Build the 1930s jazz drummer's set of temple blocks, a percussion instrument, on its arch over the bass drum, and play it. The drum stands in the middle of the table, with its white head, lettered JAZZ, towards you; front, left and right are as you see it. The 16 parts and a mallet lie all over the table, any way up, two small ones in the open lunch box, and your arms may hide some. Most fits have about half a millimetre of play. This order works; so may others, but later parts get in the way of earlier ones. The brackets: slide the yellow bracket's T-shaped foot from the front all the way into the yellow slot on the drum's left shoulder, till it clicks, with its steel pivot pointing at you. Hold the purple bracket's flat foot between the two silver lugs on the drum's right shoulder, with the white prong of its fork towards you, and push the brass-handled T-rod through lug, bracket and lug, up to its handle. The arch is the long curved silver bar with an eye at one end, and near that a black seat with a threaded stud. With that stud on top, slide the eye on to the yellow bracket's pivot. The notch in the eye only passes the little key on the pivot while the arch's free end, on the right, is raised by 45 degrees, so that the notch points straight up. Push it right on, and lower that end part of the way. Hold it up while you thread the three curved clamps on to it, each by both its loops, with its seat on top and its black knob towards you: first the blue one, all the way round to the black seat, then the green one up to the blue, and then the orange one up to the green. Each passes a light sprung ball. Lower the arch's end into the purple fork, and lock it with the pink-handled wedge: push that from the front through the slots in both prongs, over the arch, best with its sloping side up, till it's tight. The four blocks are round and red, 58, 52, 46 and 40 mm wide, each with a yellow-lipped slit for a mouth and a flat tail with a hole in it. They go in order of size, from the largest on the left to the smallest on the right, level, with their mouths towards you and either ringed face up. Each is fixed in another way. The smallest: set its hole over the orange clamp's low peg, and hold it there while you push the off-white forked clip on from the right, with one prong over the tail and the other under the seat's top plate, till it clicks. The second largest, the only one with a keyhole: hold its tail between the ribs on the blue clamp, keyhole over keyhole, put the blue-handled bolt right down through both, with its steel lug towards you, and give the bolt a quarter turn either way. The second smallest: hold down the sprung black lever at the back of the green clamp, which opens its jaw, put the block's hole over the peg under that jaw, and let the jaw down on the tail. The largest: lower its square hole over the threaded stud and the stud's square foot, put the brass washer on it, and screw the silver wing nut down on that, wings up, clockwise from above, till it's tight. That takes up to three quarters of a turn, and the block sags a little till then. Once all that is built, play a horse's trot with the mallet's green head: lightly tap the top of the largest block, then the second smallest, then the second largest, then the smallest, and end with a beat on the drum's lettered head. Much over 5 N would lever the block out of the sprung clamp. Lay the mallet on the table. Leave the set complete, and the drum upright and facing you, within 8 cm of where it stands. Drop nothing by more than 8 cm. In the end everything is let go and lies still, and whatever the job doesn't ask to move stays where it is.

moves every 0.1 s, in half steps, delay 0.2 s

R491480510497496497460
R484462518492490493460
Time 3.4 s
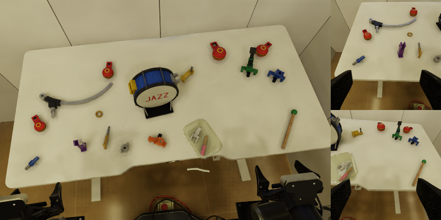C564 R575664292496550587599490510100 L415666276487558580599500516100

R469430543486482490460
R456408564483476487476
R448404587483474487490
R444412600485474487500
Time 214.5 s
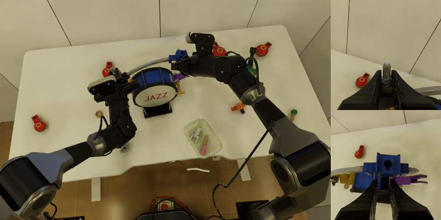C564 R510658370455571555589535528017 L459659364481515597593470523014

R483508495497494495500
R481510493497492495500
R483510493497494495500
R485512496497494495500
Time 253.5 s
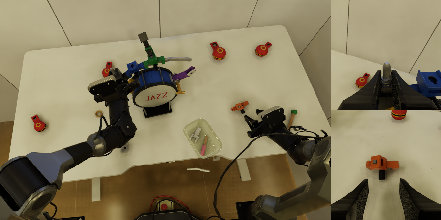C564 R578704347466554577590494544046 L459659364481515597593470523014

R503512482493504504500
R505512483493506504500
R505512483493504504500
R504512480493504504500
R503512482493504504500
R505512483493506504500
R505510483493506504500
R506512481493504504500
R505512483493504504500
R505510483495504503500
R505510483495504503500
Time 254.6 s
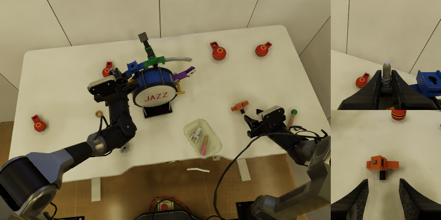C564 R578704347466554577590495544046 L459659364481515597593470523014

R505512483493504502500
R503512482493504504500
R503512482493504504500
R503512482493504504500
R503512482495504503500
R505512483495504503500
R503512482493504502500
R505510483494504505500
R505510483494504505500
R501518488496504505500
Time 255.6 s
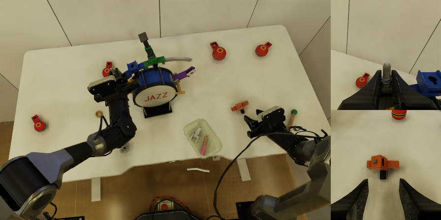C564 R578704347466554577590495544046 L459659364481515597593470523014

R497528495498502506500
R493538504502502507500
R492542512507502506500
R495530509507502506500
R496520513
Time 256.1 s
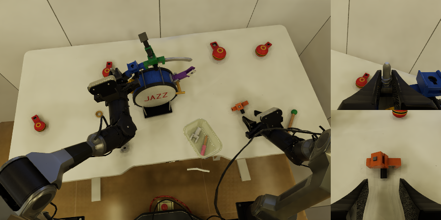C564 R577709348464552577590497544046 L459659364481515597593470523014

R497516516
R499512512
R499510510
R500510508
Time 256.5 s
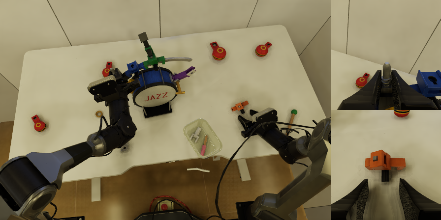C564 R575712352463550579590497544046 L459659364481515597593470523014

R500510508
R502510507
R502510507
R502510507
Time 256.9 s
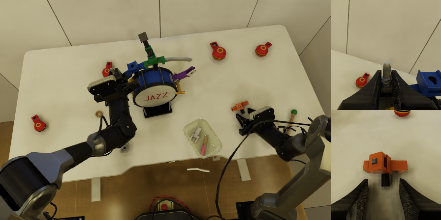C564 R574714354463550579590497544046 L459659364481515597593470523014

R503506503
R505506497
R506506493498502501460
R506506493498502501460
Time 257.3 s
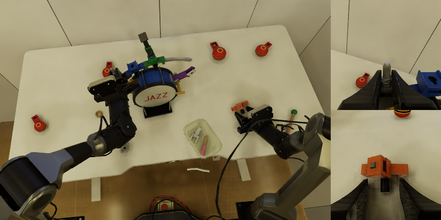C564 R573714356463549579590497544046 L459659364481515597593470523014

R508506494498502499469
R509506492496504499488
R509508492496504499489
R509508492496504501489
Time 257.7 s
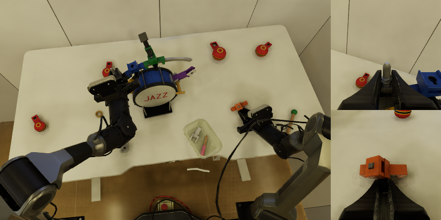C564 R573714356463548579590497544012 L459659364481515597593470523014

R509508490
R509508490
R507508490
R507508490
R509508490
R509508490
R507508490
R507508490
R509508490
R509508490
R507508490
R507508490
R507508490
R509508490
R509508490
R505506491
R505506491
R505508489
R505508489
R505506491
R505506491
R505508491
R505508489
R505508489
R505508491
R505498491
R505488489
R509468492
R510446493496504499490
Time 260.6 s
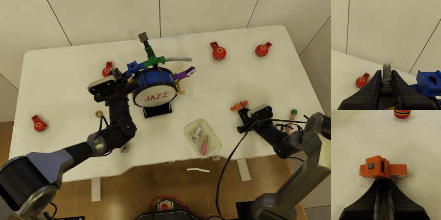C564 R573714356464549579590497543012 L459659364481515597593470523014

R532448505498512491490
R553458517499522483490
R574474525496530476490
R589480532497536474490
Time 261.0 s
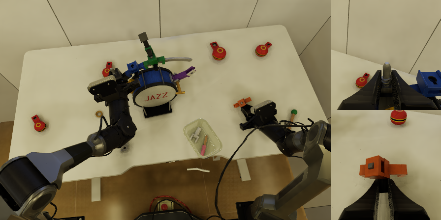C564 R576707357469551580591493540012 L459659364481515597593470523014

R569484522497528480490
R570484518497530480490
R578480518495534480490
R587476515492540479490
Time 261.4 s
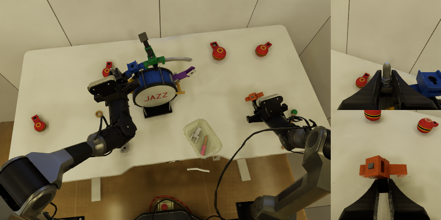C564 R587706362488555583595483525012 L459659364481515597593470523014

R591472510487544482490
R575472499482544491490
R561474491480544498490
R532476484476538512490
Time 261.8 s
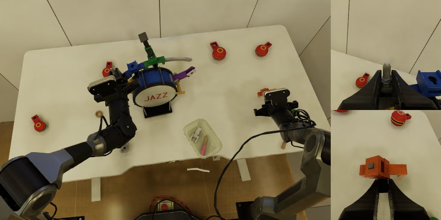C564 R600703365512561578596473506013 L459659364481515597593470523014

R510476480475534520490
R488472476475532528490
R477470471475530530490
R461466470475526535490
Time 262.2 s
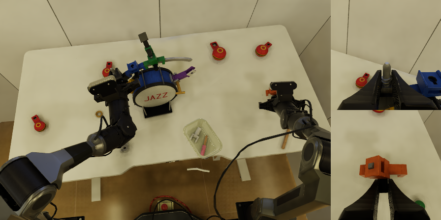C564 R603701363521573566598480491013 L459659364481515597593470523014

R449464469477522537490
R433462472480512540490
R424462476485504539490
R437466482491498531490
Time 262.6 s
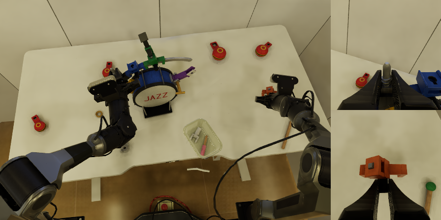C564 R594696359513584553598498481013 L459659364481515597593470523014

R437464486494494529490
R433458487496492530490
R435456487498490529490
R431456495500488529490
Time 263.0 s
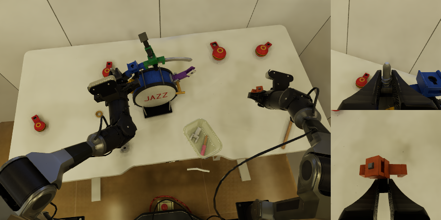C564 R582692358496587548597514483012 L459659364481515597593470523014

R426456504503486532490
R436460506502488528490
R435466517506488529490
R432472526508486531490
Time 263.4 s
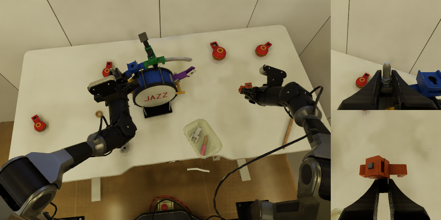C564 R570686358478585548594531489012 L459659364481515597593470523014

R440482526506488529490
R437482530506486531490
R432482533506486531490
R440482528506488529490
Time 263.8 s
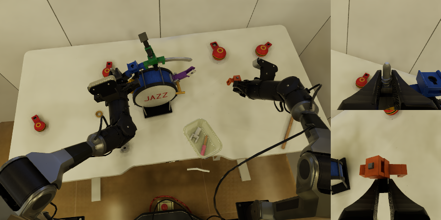C564 R559682364462578550589546497013 L459659364481515597593470523014

R437480530506486531490
R432478533508484531490
R440480528508486529490
R445480524507488527490
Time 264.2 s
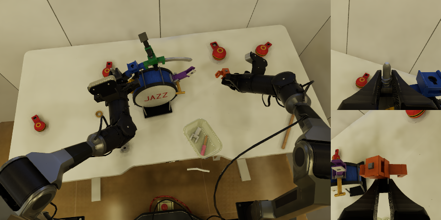C564 R548680370447568550580559505013 L459659364481515597593470523014

R453480520505488524490
R458480517505490520490
R465482513505490518490
R472482511504492516490
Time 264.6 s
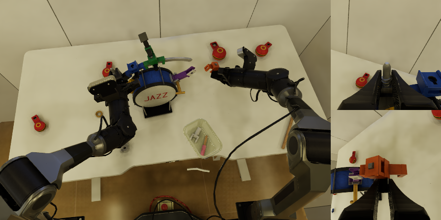C564 R540678375436559549572569511013 L459659364481515597593470523014

R480484505502492513490
R483484501503494511490
R484484499504494509490
R483484501502494509490
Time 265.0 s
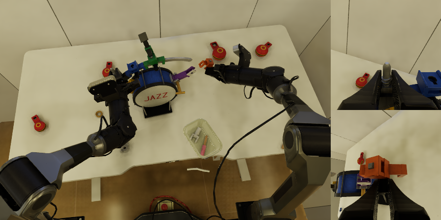C564 R536677377432554549567573513013 L459659364481515597593470523014

R483484501502494509490
R485484500502494509490
R490486497502496507490
R495488494501496504490
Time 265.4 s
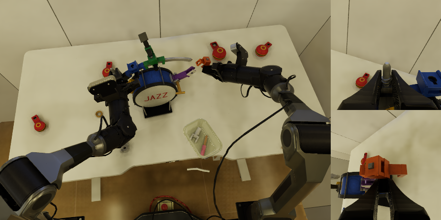C564 R533676378429552548565575515013 L459659364481515597593470523014

R499488496
R502490494
R502490494
R500492494
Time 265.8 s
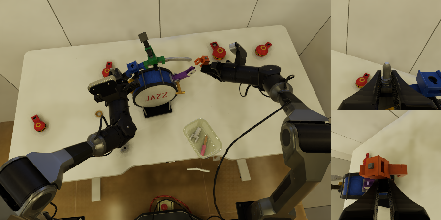C564 R532675379429551549564575516013 L459659364481515597593470523014

R500492494
R500492492
R500492492
R500494492
R500492492
R500492492
R502492492
R502492492
R500492492
R500492492
R500492492
R500492492
R502492492
R502494494
R501494496
R502496499
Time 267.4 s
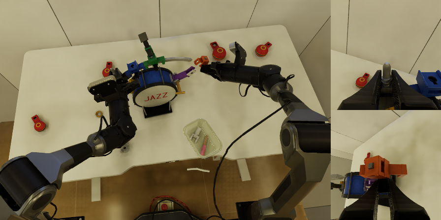C564 R532675378428550547563576516013 L459659364481515597593470523014

R502496499
R502496499
R502496499
R500488492500502500490
R498482487501504498490
R493476488502504492490
R489476488504504487490
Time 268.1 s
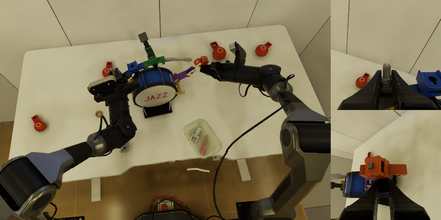C564 R532674378428550548563576516013 L459659364481515597593470523014

R492486491503502488490
R499492496502502492490
R504496499
R506494502
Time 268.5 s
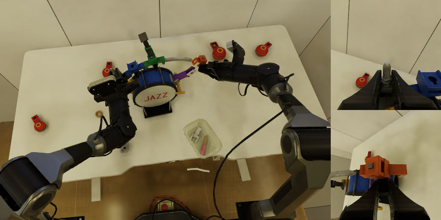C564 R529672376430553547566573517013 L459659364481515597593470523014

R505494504
R505492504
R505492504
R505492504
R507492504
R507492504
R507492504
R505492504
R505492504
R506494502
R504494501
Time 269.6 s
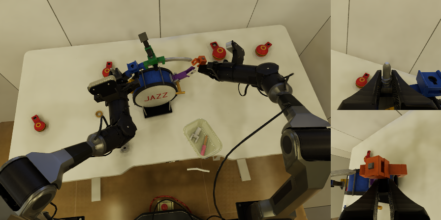C564 R529672376430554548567572516013 L459659364481515597593470523014

R504494501
R504496501
R504496501
R504496501
R504496501
R504496501
R504496501
R504498501
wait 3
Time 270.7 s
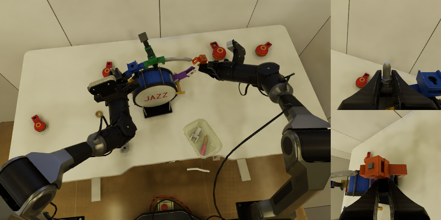C564 R530671376431553549567572517013 L459659364481515597593470523014

R495494496501500496490
R489490495503500490490
R487486496503502488490
R483484495504500487490
R484482497504500487490
R485478500504502487490
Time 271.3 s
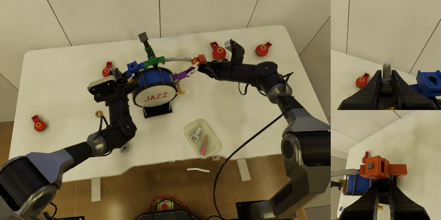C564 R528670375434557550572568517013 L459659364481515597593470523014

R489484501503502490490
R492488500
R494492500
R496492501
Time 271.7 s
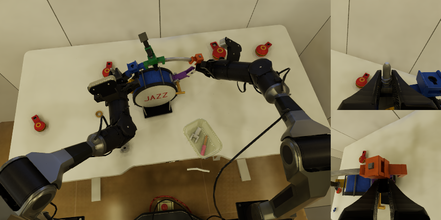C564 R527668375438560551576563518013 L459659364481515597593470523014

R494492500
R494494500
R494494500
R496494501
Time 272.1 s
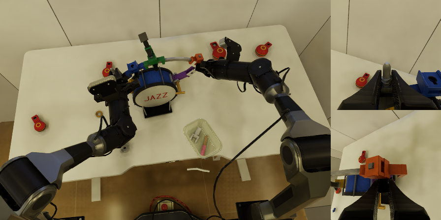C564 R527668375438560551576563517013 L459659364481515597593470523014

R496494501
R494494500
R494492500
R496494501
R496494501
R494494500
R494494500
R496494501
R496494501
R494494500
R494494500
R494492500
R496494501
R496494501
R494494500
R494494500
R496494501
R488486499504498495490
R478480498505496489490
R470474496506498485490
R469474493507498483490
R473478494505500483490
R473478494505500483490
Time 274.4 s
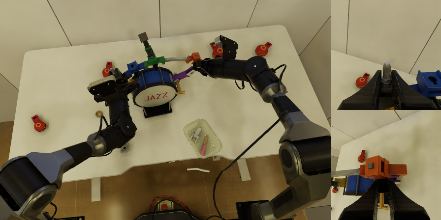C564 R523665374442563552580556520013 L459659364481515597593470523014

R482484497503500488490
R490490499504500495490
R496496501
R497496503
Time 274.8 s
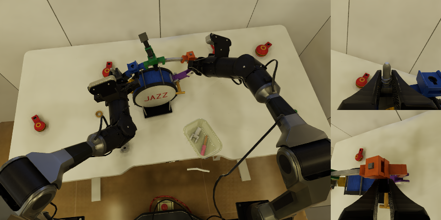C564 R520663373447567552584550521013 L459659364481515597593470523014

R497496503
R498496501
R498496501
R497496503
R497496503
R498496501
R498496501
R497496503
R498496501
R498496501
R497496503
R497496503
R498496501
R498496501
R497496503
R497496503
R498496501
R498496501
R497496503
R497496503
R498496501
R494494500503500497490
R488492499504502495490
R484490499505502491490
R482488499505500491490
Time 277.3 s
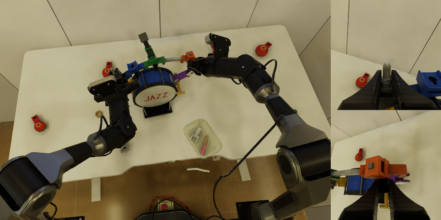C564 R520663373448567553585549521013 L459659364481515597593470523014

R482488499503500490490
R484490497503500490490
R482490497503500490490
R484490497503500490490
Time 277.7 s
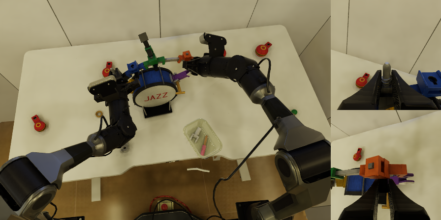C564 R517661372452569554587544522013 L459659364481515597593470523014

R484490497503500490490
R484492497503500490490
R486494498502500492490
R488496499
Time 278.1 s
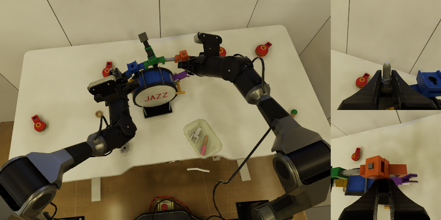C564 R515660372456570556590538523013 L459659364481515597593470523014

R490498497
R494500498
R494500500
R494500498
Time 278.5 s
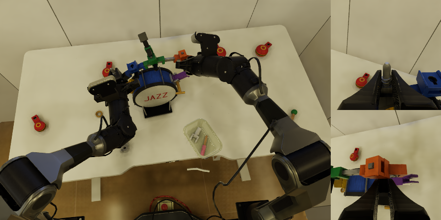C564 R515660372458571556590536523013 L459659364481515597592470523014

R494500498
R494500498
R494500498
R494500500
R494500498
R494500498
R494500500
R494500498
R494500498
R494500500
R494500500
R494500500
R494500500
R494500500
R494500500
R496500501
R496500501
R496500501
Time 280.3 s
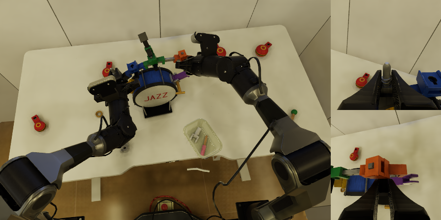C564 R514660372458571556591536523013 L459659364481515597593470523014

R496500501
R492500498501498496514
R488498492502498492505
R484498491503500490500
R492500493503502490500
R495500494501504490500
R493502494501504488500
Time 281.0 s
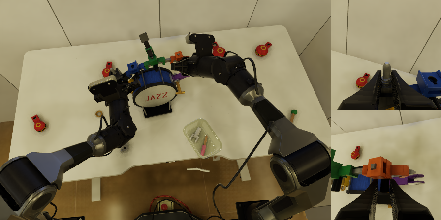C564 R511659370460572557591532525017 L460659364481515597593471522014

R492502493501504488500
R487502494501502490500
R487502494501502490500
R489504495501502490500
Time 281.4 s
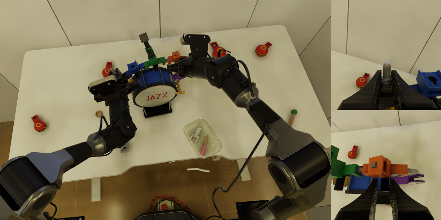C564 R509657369465573559593525525017 L460659364481515597593471522014

R494508498498504491500
R494510498498504491500
R491508495498502491500
R491510495500502494500
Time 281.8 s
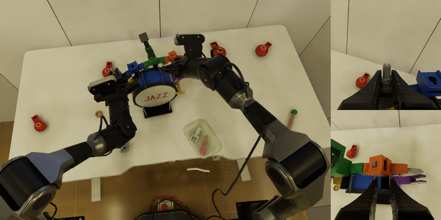C564 R508656369469574560595519526017 L460659364481515597593470522014

R491510495
R491510495
R493512496
R493510496
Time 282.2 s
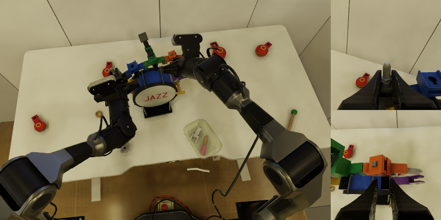C564 R508656369472574561596516525017 L459659364481515597593470523014

R491510495
R491510495
R493510496
R493510496
R491510495
R491510495
R493510496
R491512495
R491512495
R491510495
R491510495
R493510496
R493510496
R491512495
R491512495
R493510496
R493512496
R491510495
R491510495
R493510496
R493510496
R498498485496500501507
R503486474496500501507
R509476467
R516464465
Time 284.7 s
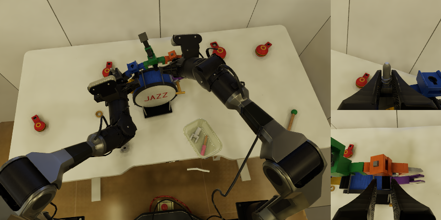C564 R507656367472575560595515525024 L459659364481515597593470523014

R515474475
R512488487
R509498496
R507502498
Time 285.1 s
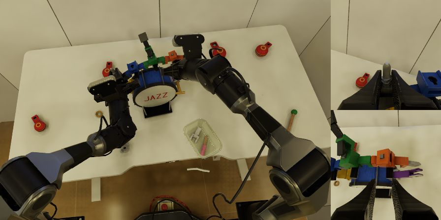C564 R508651363471574560595516526024 L459659364481515597593470523014

R507502498
R507502498
R507502498
R509500498
R506502500
R507502498
R509500498
R506500500
R506500500
R506500500
R506500500
R506500500
R506500500
R506500500
R506500500
R504500499
R504502499
R504504499
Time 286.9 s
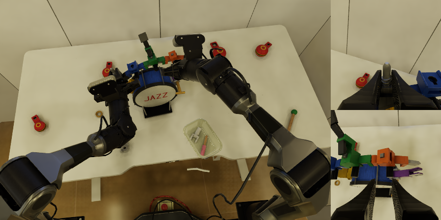C564 R508651363471575560595516526024 L459659364481515597593470523014

R504504499
R504506499
R504506501
R504506501
R504506501 L502500501499502504490
R504506501 L504500499
R504506501 L506502500497502510490
R504506501 L508502500497502512490
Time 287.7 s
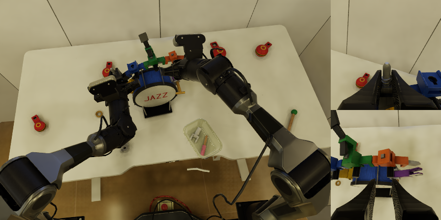C564 R508651363471574560595517526024 L460659364481515597593471522014

R504506501 L510502501496502515490
R502506501 L510504501496500515490
R502504501 L508502502497500512490
L506502502498498508490
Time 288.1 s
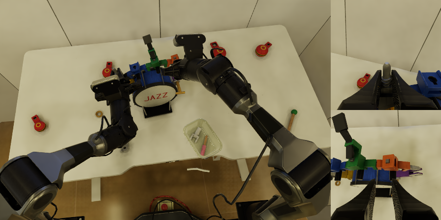C564 R508651363471575560595517526024 L461659365482515597596479521014

R502504501
R502504501
R501504498
hold
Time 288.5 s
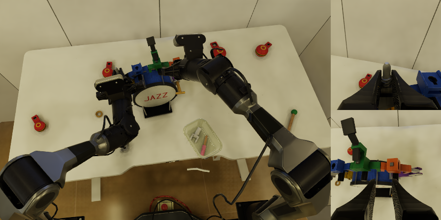C564 R509651363471575560595517525024 L462659365482516597596483521014

hold
hold
hold
hold
